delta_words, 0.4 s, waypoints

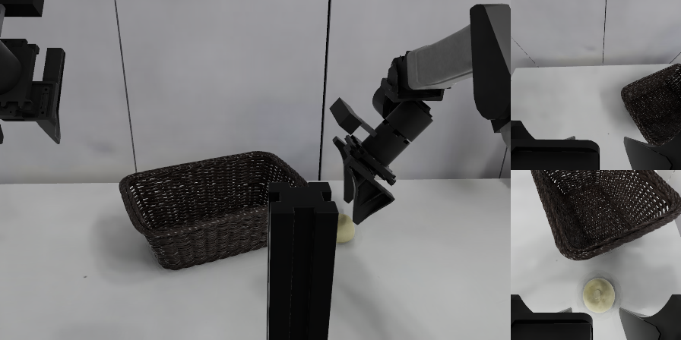R 173 414 718, -64 77 -4, -2 3 100, 73. L -301 231 586, 0 68 74, 100 0 0, 74. Camera 472, 0 43 90, 100 0 0

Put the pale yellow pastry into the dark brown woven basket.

R left 27 down 38 away 5 tipaway 1 cw 2 L right 0
